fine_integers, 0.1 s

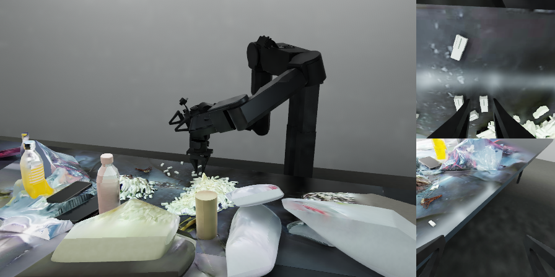R 437 -236 126, 92 -2 -39, -1 -100 2, 99. L 415 62 18, 1 0 -100, -81 59 -1, 27. Camera 1005 1739 811, -33 -88 -34, -94 35 0
43714,-23596,12621,26049,3,17209,9943,41460,6245,1778,-14165,27975,-63,2683

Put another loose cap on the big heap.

43709,-23374,12509,26057,4,17197,9943,41205,6445,1364,-14162,27983,48,2738
